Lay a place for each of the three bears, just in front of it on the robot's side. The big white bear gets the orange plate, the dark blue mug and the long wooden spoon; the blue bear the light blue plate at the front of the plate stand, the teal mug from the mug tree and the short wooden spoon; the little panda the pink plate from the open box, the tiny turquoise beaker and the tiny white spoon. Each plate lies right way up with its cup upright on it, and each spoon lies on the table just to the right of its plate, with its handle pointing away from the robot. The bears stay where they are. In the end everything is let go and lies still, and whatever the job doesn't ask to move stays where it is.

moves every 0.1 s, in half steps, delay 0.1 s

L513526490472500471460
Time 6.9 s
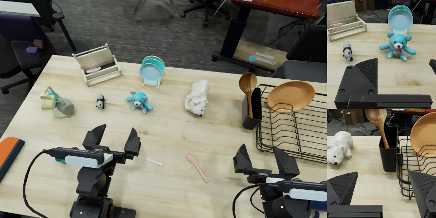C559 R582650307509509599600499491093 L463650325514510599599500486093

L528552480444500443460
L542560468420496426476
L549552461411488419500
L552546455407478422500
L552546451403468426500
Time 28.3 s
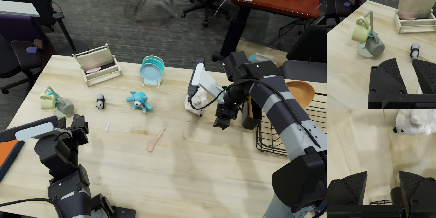C559 R554654338487598514536492593057 L420644332468528591594500533029

R638406595537620554500
R635418603541604547500
R631430604542590541500
R587454593539558523500
R547480582533530508500
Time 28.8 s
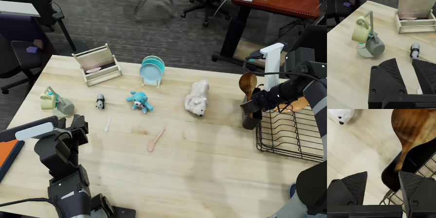C559 R583648346477592532589507545057 L420644332468528591594500533029

R517484570528512498500
R513474567527506494500
R517466566529504492500
R518466562529504492500
R518466560527504492500
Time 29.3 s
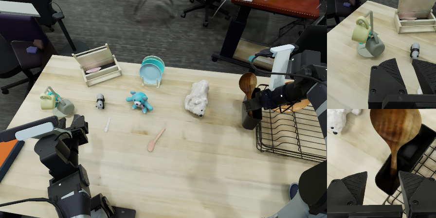C559 R585650347475591535592510538057 L420644332468528591594500533029

R518468560527504490500
R517468554525502491500
R517470548523502491500
R515474540519502491500
R514478530513502494500
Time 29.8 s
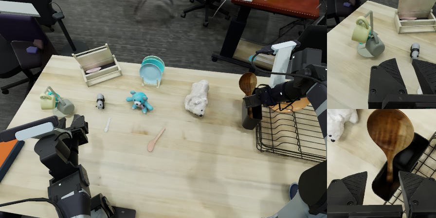C559 R585648352477588541592507538057 L420644332468528591594500533029

R511486519507502495500
R507494509
R504504499
R501508496
R499506496
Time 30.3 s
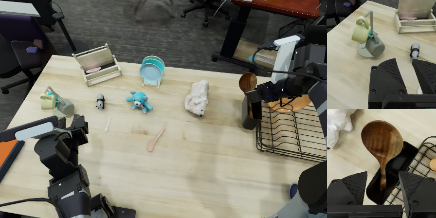C559 R587645356480586546593502537057 L420644332468528591594500533029

R499504496
R499504496
R499504496
R499502496
R499502496
R497502496
R499502496
R497512510502500500500
R495522523504498499500
R492536529
R488546532
R487550524500498502500
R488546520500498502500
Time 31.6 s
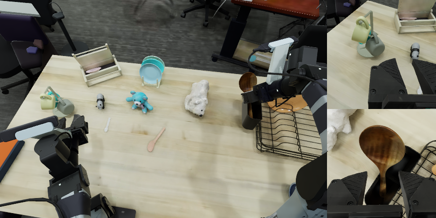C559 R586650358479587546593502538057 L420644332468528591594500533029

R494530515
R495516511
R497506508502500500492
R497504504502500500492
R497504504502500500484
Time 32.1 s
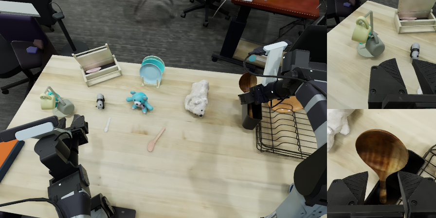C559 R585654360479587545592503538052 L420644332468528591594500533029

R497504504502500500484
R498506502502500500484
R496504501500500500484
R494502499500498502484
R494496501502498502484
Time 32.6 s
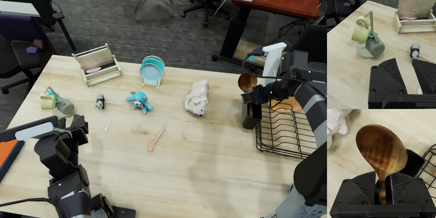C559 R585656360480587545593502537023 L420644332468528591594500533029

R494496501502498502487
R498496500502498502490
R500494500500500502492
R498496500500500502492
R500496500500500502495
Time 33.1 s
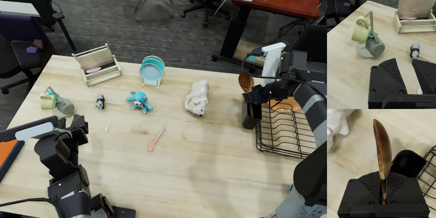C559 R585656360479587545593503538010 L420644332468528591594500533029

R500496500
R500496500
R500496500
R500496500
R500496500
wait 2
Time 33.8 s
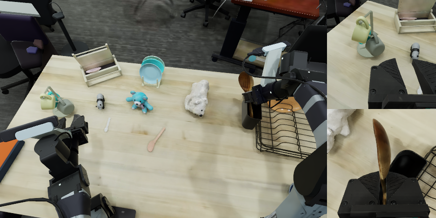C559 R584656361478586545593503538009 L420644332468528591594500533029

hold
hold
hold
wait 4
R497484504498500498491
R491468507494500501491
